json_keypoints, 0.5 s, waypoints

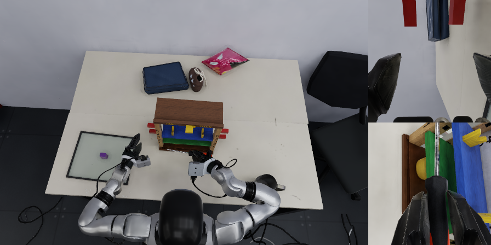R 277 -40 145, 61 60 -52, 67 -4 74, 21. L 342 193 115, 94 -31 -14, -13 3 -99, 73. Camera -18 10 1096, 42 -1 -91, 3 -100 2
{"right": {"points": [203.1, -112.0, 207.6, 262.8, -39.5, 130.0, 290.5, -41.4, 160.6]}, "left": {"points": [228.9, 230.5, 131.5, 335.7, 194.9, 69.4, 348.0, 191.9, 161.1]}}

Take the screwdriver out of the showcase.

{"right": {"points": [185.7, -127.4, 162.1, 204.6, -48.7, 72.3, 232.2, -53.8, 78.2]}, "left": {"points": [228.8, 230.4, 131.5, 335.5, 194.7, 69.0, 347.9, 191.7, 161.3]}}
